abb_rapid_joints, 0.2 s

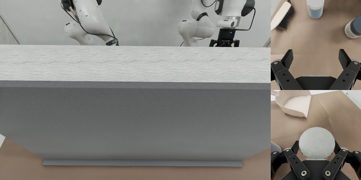R joints 29 19 -4 -111 -35 90 146, 475 -344 88, -23 -77 -60, -96 28 0, 87. L joints -16 -61 16 -158 18 127 -8, 372 448 273, 47 0 -88, 0 -100 0, 88. Camera 1055 -30 879, -60 0 -80, -1 100 1
T_ROB_R: MoveAbsJ [29.1,19.1,-4.3,-110.8,-34.5,90.2,145.9], vmax, fine, tool0;
T_ROB_R: g_MoveTo 87.1;
T_ROB_L: MoveAbsJ [-16.2,-60.7,16.5,-158.1,17.9,126.9,-7.6], vmax, fine, tool0;
T_ROB_L: g_MoveTo 87.6;

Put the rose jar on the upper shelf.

T_ROB_R: MoveAbsJ [28.9,19.3,-4.2,-110.6,-34.5,90.1,145.9], vmax, fine, tool0;
T_ROB_R: g_MoveTo 87.6;
